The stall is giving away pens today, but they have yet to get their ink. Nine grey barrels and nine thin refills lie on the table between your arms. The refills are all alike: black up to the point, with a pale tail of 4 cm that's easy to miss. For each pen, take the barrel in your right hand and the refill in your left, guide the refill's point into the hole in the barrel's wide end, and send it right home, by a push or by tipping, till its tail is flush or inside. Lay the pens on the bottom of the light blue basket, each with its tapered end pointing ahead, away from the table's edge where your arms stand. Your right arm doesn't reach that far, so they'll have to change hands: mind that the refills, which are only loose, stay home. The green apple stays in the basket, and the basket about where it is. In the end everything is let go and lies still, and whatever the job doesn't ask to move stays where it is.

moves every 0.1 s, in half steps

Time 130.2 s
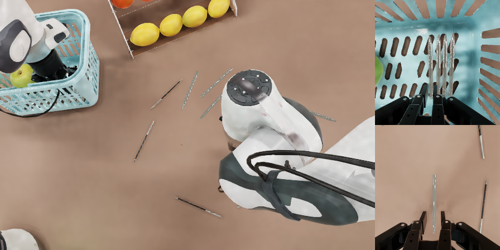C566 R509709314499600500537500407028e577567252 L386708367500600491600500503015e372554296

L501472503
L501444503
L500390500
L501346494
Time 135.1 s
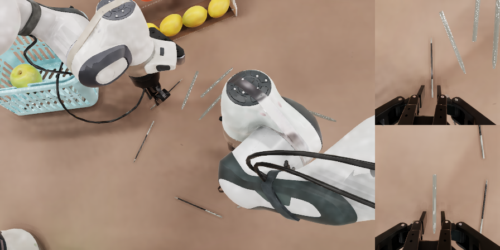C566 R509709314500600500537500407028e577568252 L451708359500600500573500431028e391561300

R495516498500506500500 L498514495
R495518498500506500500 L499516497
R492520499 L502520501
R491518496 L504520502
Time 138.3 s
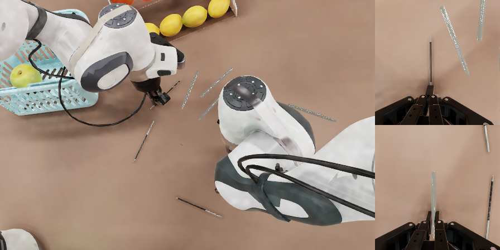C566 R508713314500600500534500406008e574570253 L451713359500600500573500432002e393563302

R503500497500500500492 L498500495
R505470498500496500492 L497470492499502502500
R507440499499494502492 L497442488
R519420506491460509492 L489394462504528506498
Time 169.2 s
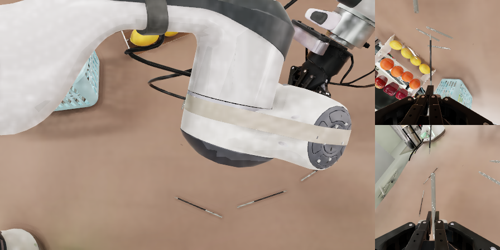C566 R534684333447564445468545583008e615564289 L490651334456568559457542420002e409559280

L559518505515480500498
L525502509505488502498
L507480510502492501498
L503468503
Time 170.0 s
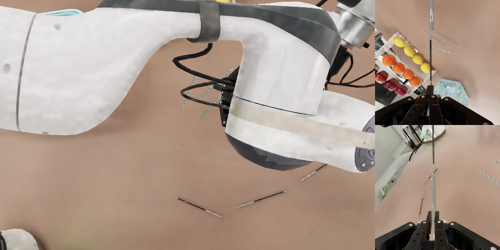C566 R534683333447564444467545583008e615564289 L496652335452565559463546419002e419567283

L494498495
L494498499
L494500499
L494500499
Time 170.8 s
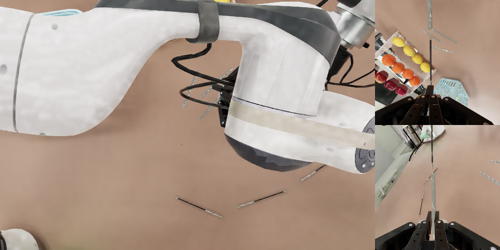C566 R534683333447564444467545583008e615564289 L495652334451565559462545419002e418567283

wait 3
L504502500
L504502500
L504502500
L504502500
L504502500
R490494498 L504502502
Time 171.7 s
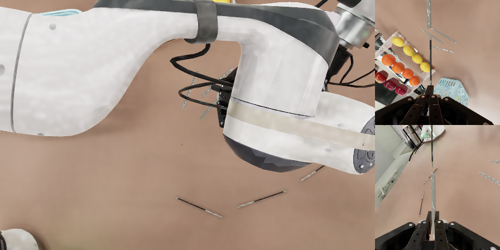C566 R534683333447564444467545583008e615564289 L495652334451565559462545419002e418566283

R477486498
R477486498
R478486499
R482488501
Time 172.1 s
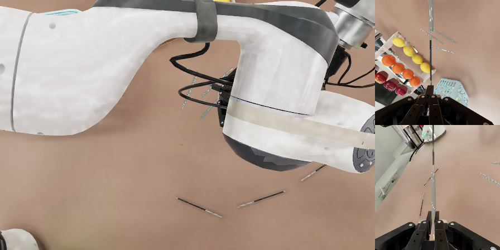C566 R533683333447564444467545583008e615564289 L495652334451565559462545419002e418566283

R487490501
R490492502
R493494501
R497498501
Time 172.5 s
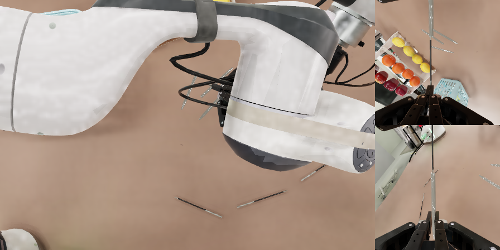C566 R531682333448565444467545583008e615564288 L495652334451565559462545419002e418566283

hold
hold
hold
R504502500
R506502501
R506502501
R506502501
R504502500
R504502500
R504502500
R503502499
hold
hold
hold
hold
hold
hold
R502498501
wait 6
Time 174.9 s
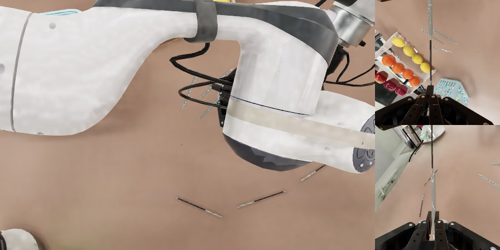C566 R532682333448565445468545583008e615564288 L495652334452565559462545419002e418566283

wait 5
R499498497
R499498497
R499498497
hold
hold
hold
R494496499
R489494500
R489494500
R491494500
R493496501
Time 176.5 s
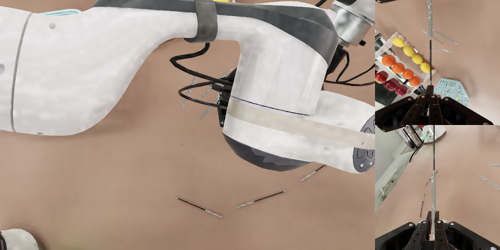C566 R532681333448565444467545583008e615563288 L495652334452565559462545419002e418566283

R493498501
R493498501
R493498501
R493498501
R493498501
R493498501
R493498501
R493498501
R495498502
R495498502
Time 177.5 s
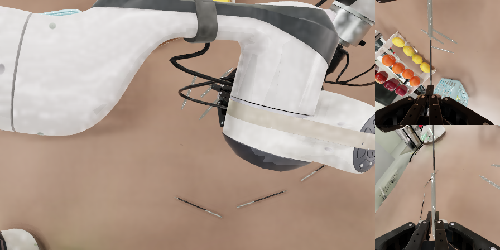C566 R532681333448565444468545583008e615563288 L495652334451565559462545419002e418566283

R495498502
R495498502
R495498502
R495498502
R497500503
R497500503
R501502503
R505506502 L503502499
R506506501 L504502500
R506506501 L504502500
R506506501 L504502500
R506506501 L504502500
R506506501 L504502500
R506506501 L504502500
R506506501 L504502500
R504506500 L504502500
R504506500 L504502500
R504506502
R504504502
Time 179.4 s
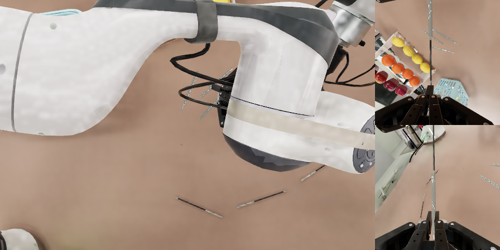C566 R532681333448565444468545583008e615563288 L495652334451565559462545419002e418567283

R501504503
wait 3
R502502501
R504504502
R504504502
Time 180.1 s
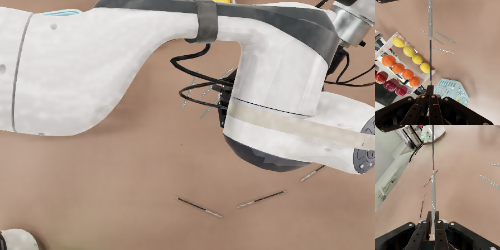C566 R532681333447564444467545583008e615563288 L495652334452565559462545419002e418567283

R503504499
R503502499
R505504498 L493498501
R505504498 L493496501
R505504498 L493496501
R505504498 L493496501
R505502498 L493496501
R505502498 L491496500
R504502500 L493496501
L493496501
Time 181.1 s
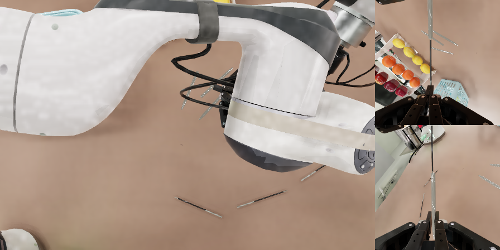C566 R532682333447564445468545583008e615564288 L496652334452565559462545419002e418567283

L493498501
L496498500
hold
hold
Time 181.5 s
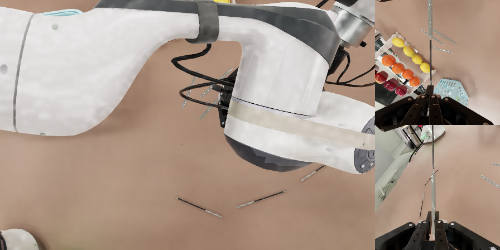C566 R532682333447564445468545583008e615564288 L495652334451565559462545419002e418567283

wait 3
R496496500
R490492502
R492492503
R492492503
R496494505
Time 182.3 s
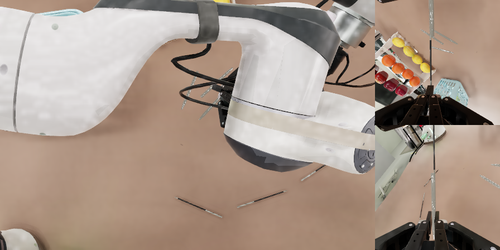C566 R532682332448565444467545583008e615564288 L495652334451565559462545419002e418567283

R496494505
R496494505
R497496503
R497496501
hold
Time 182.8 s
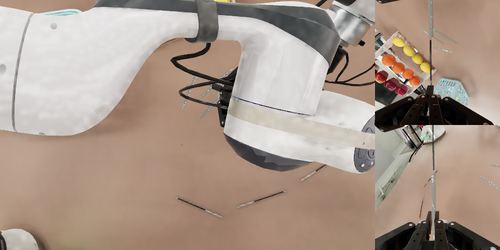C566 R531681333447565445467545583008e615564288 L495652335451565559463545419002e418567283

hold
hold
R503500499
R506504501
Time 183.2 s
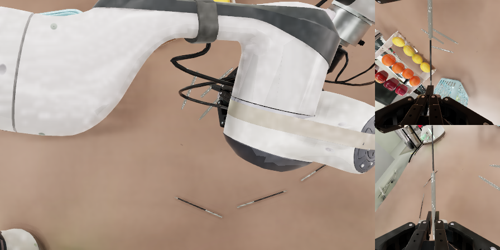C566 R531681333447565445468545583008e615564288 L495652334451565559462545419002e418567283

R507504499
R507504499
R507504499
R507504499
R507504499
R507504499
R507504499
R507504499
R507504499
R505504498
R503504497
R502502496
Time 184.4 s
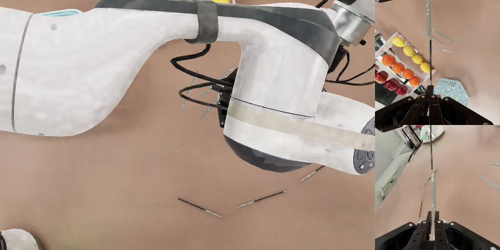C566 R532682334447565445468545583008e615564288 L495652334451565559462545419002e418567283

R500500496
hold
hold
hold
hold
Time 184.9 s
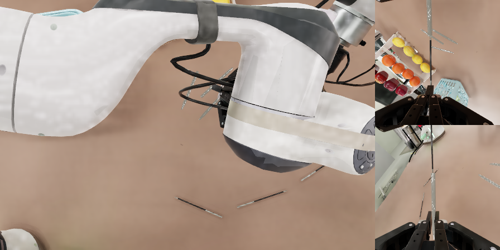C566 R532682333448565444468545583008e615564288 L495652334452565559462545419002e418567283

R500500500
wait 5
R496498498
R492494499
R492494499
R492494499
R492494499
R492494499
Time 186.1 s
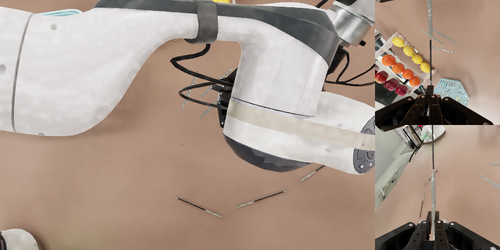C566 R532682333448565444467545583008e615564288 L495652334451565559462545419002e418567283

R492494499
R494494499
R495496502
R497496503
R497496503
R497496501
R497496501
R497498501
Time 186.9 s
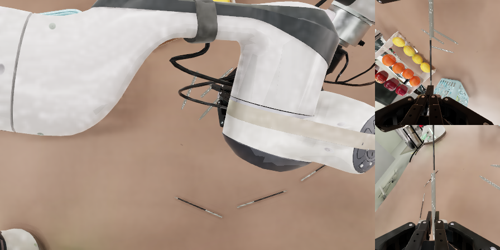C566 R531681333448565444467545583008e615564288 L495652334451565559462545419002e418566283

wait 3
R501500503
R505502504
R505502504
R505502504
R505502504
R505502504
R504502502
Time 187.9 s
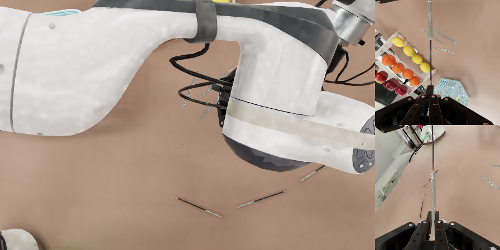C566 R531681333448565445468545583008e615564288 L495652334452565559462545419002e418566283

R504502502
R503504499
R503504499
R503504499
R503504499
R503504499
R503504499
R501504498
R501504498
R501504498
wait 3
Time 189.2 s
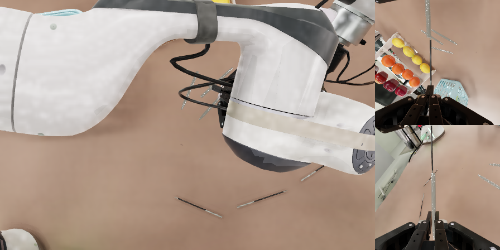C566 R532681333448565445468545583008e615564288 L495652334452565559462545419002e418567283

L499496502
L499496502
R501502498 L499496502
R502504496 L499496502
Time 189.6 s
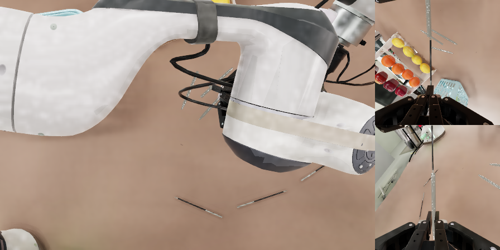C566 R532682333448565445468545583008e615564288 L495652334452565559462545419002e418567283

R502502496 L499496502
L499496502
L499496502
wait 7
R499498502
R497498503
R497498503
R498498504
R498498504
R498498504
R498498504
R498498504
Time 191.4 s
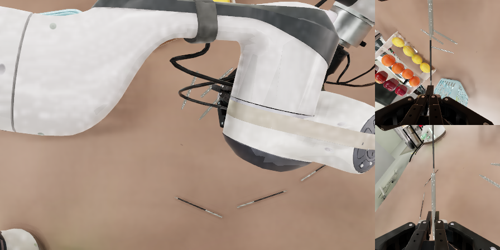C566 R532682333448564444467545583008e615564288 L495652334451565559463545419002e418567283

R498498504
R498498504
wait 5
R496496500
R491492500
R491492500
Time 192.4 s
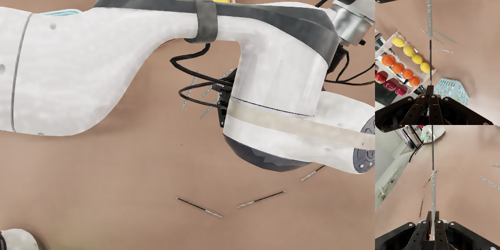C566 R532681333447565445467544583008e615564288 L495652334451565559463545419002e418567283

R494494499
R496496498
hold
hold
